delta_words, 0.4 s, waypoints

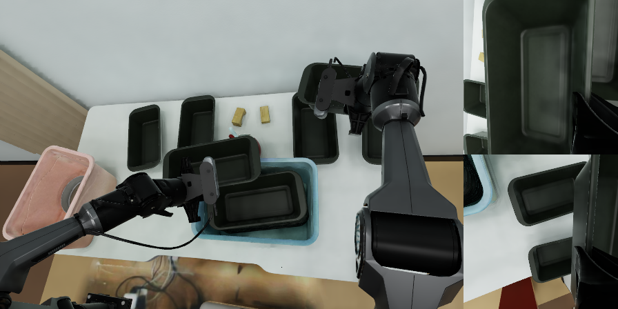R 116 616 337, -10 96 27, 29 -23 93, 7. L -232 647 188, 26 92 28, 9 27 -96, 7. Camera 880, -24 90 37, 97 26 0

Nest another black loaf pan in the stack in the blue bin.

R left 15 up 28 near 38 tipaway 4 cw 1 tipright 2 close 7 L right 83 up 7 near 63 tipaway 3 cw 1 tipright 2 close 7
